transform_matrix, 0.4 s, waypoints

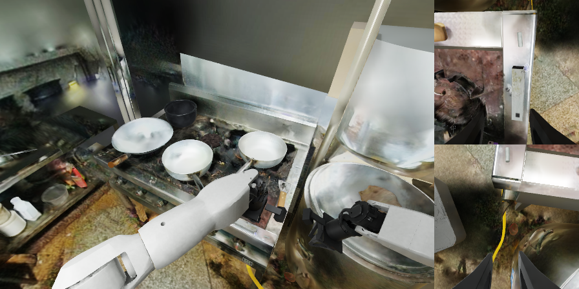R 506 -254 87, 16 40 -90, 93 -37 0, 24. L 590 -70 107, 14 -15 -98, -85 48 -20, 43. Base. Camera 153 58 790, 77 0 -63, 0 -100 -1
right matrix: 0.336 0.927 0.165 0.506 0.836 -0.374 0.402 -0.254 0.434 0.002 -0.901 0.087; gripper: 0.024
left matrix: -0.504 -0.852 0.140 0.590 -0.862 0.484 -0.151 -0.070 0.061 -0.197 -0.979 0.107; gripper: 0.043
base: 0.000 0.000 0.000

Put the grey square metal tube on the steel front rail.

right matrix: 0.336 0.927 0.165 0.506 0.837 -0.374 0.400 -0.254 0.433 0.004 -0.902 0.087; gripper: 0.025
left matrix: -0.501 -0.854 0.140 0.591 -0.863 0.482 -0.151 -0.068 0.061 -0.196 -0.979 0.110; gripper: 0.044
